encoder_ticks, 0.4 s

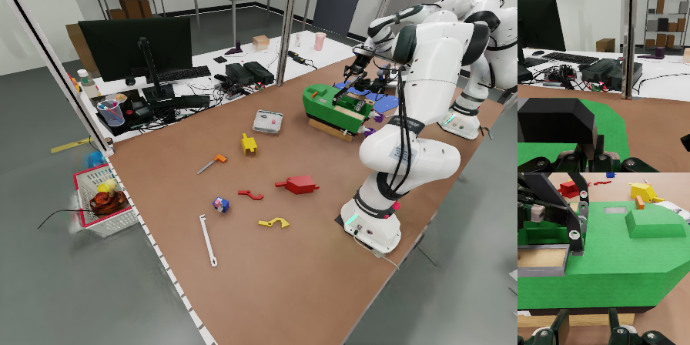R joints 54 36 -41 -106 87 101 -131, 542 -118 167, -19 83 -53, 97 22 0, 40. L joints -52 34 -21 -103 93 100 -133, 474 -4 215, 94 21 -26, 22 -98 1, 11. Camera -50 1170 752, 47 -48 -74, -66 -75 7
2662,2461,1587,846,3037,3200,557,40,1461,2436,1814,875,3104,3183,530,11

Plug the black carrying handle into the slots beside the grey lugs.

2662,2461,1587,846,3037,3200,557,40,1459,2449,1813,890,3094,3180,536,0
